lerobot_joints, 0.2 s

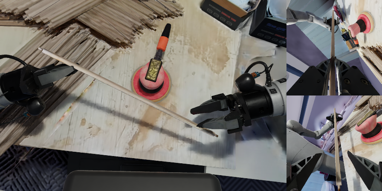R joints -71 -15 30 -97 70 21 75, 206 -133 144, -25 96 -15, 54 1 -84, 81. L joints 114 -39 -89 -97 103 -33 68, 304 159 201, 29 -95 13, 51 3 -86, 11. Camera 110 -3 815, 21 1 -98, 3 -100 0
{"right_j1.pos": -70.8, "right_j2.pos": -15.3, "right_j3.pos": 30.2, "right_j4.pos": -96.9, "right_j5.pos": 70.1, "right_j6.pos": 21.3, "right_j7.pos": 75.3, "right_grip.pos": 98, "left_j1.pos": 114.2, "left_j2.pos": -39.2, "left_j3.pos": -88.9, "left_j4.pos": -96.7, "left_j5.pos": 102.6, "left_j6.pos": -33.3, "left_j7.pos": 67.7, "left_grip.pos": 13}

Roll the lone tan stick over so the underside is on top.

{"right_j1.pos": -69.7, "right_j2.pos": -13.8, "right_j3.pos": 31.7, "right_j4.pos": -98.0, "right_j5.pos": 70.7, "right_j6.pos": 20.7, "right_j7.pos": 72.6, "right_grip.pos": 100, "left_j1.pos": 128.7, "left_j2.pos": -40.9, "left_j3.pos": -98.0, "left_j4.pos": -106.2, "left_j5.pos": 93.8, "left_j6.pos": -36.9, "left_j7.pos": 52.8, "left_grip.pos": 0}
